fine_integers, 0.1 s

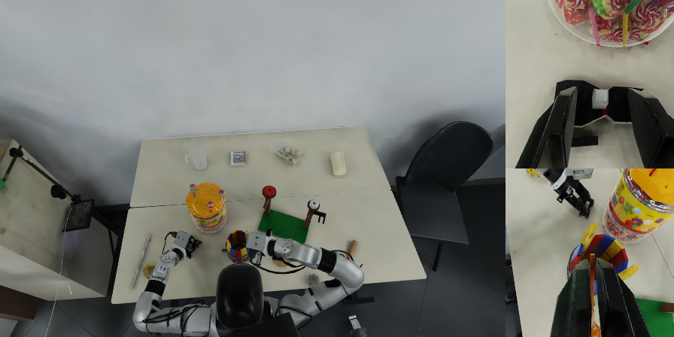R 216 -14 242, 32 73 -60, 95 -27 18, 3. L 323 213 20, 70 -41 -58, -49 -87 2, 36. Camera -106 -13 1159, 57 -3 -82, -5 -100 0
21581,-1392,24249,-19248,-15935,-11216,253,32306,21307,2010,25090,-6463,12819,3620

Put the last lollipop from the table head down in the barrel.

24131,457,24110,-19366,-13509,-12751,0,32305,21309,2009,25102,-6457,12810,3514
